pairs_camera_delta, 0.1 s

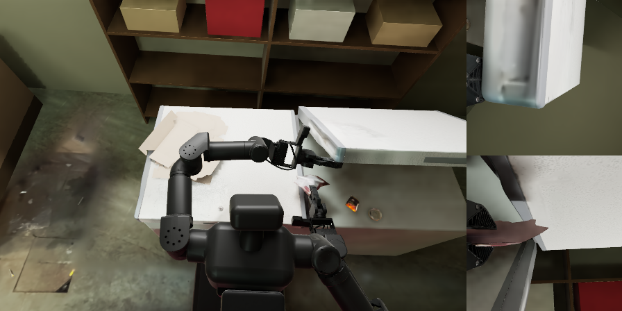R 375 155 1287, -1 -69 72, 6 -72 -69, 15. L 421 35 1065, 98 19 5, -1 32 -95, 0. Camera 1347, 1 -49 -87

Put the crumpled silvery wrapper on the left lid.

R: position x=-40 y=-38 z=+22 rotation rx=-0.8 ry=-2.6 rz=-1.4 grip=-15 | L: position x=-2 y=-21 z=-3 rotation rx=-0.1 ry=+0.3 rz=-2.5
